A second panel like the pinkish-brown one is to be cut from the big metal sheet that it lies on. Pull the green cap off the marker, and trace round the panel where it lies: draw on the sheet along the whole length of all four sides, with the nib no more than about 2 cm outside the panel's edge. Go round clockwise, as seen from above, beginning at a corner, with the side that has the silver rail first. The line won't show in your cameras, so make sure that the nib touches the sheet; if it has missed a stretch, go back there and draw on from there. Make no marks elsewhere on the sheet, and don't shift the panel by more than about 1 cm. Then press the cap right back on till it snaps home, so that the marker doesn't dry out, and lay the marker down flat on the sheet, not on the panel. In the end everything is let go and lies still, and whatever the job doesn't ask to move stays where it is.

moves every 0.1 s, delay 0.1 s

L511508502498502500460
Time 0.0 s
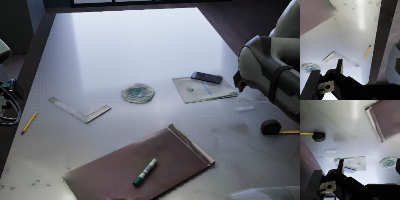C534 R573618440498586550400502493087e572579288 L399621425494588548400497493088e429578277

L521517504497504501460
L533525507495506501462
L540529509495507501479
L543530512495507500494
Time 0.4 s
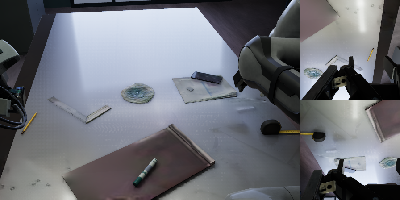C534 R573618440498586550400502493087e572579288 L404626425495589544400495497052e428577278

L532522510496505500500
L532522510496505500500
L534522510496505500500
L539526511496506500500
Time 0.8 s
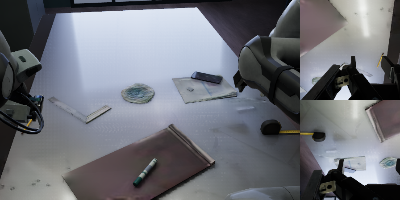C534 R573618440498586550400502493087e572579288 L414634427496592540400494503049e425573282

L531520509497505499500
L532522509497505499500
L534523510496505499500
L540527510495506500500
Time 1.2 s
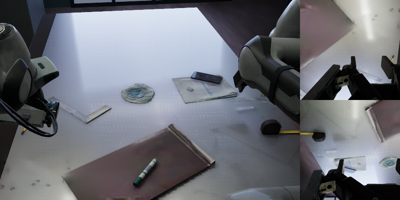C534 R573618440498586550400502493087e572579288 L422640430497593536401494510049e423569287

L532521509496504500500
L533522509496505500500
L535522510496505499500
L540524511495506499500
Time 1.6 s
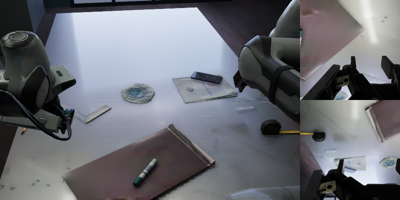C534 R573618440498586550400502493087e572579288 L431648431498595531401493515049e422564294

L533518510496504499500
L534519512496505500500
L537521513496505500500
L542524513495506499500
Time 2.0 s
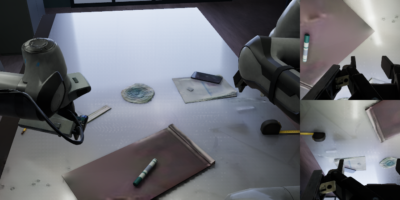C534 R573618440498586550400502493087e572579288 L439655433499596527403493521049e422560303

L534518511496504499500
L535520511495504499500
L537521512495505499500
L542525512494506499500
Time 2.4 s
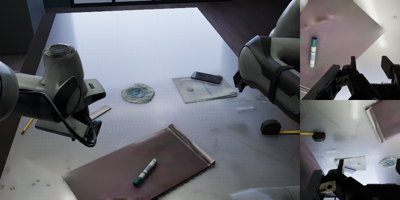C534 R573618440498586550400502493087e572579288 L448662435499597523404493527049e423556313

L535519511496504499500
L536521511495504499500
L537523512495505499500
L541525512495506500500
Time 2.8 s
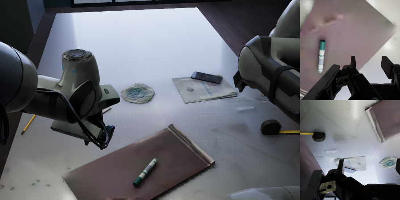C534 R573618440498586550400502493087e572579288 L458670438500599517406494533049e426553326

L533519511496504500500
L535521512496505500500
L535523513496505501500
L539526513495506501500
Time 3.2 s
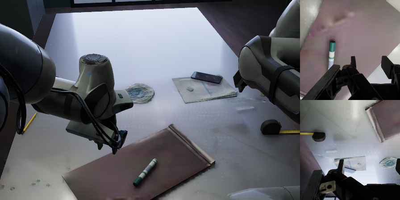C534 R573618440498586550400502493087e572579288 L466676439501599512407496538049e428553336

L531520512496505501500
L533522513496505501500
L534524514496506501500
L537525513496506502500
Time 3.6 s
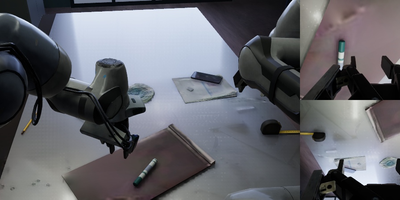C534 R573618440498586550400502493087e572579288 L475682441501600507410498543049e430554348

L532521511497505501500
L529519510497504501500
L524516510498504501500
L521513510498504501500
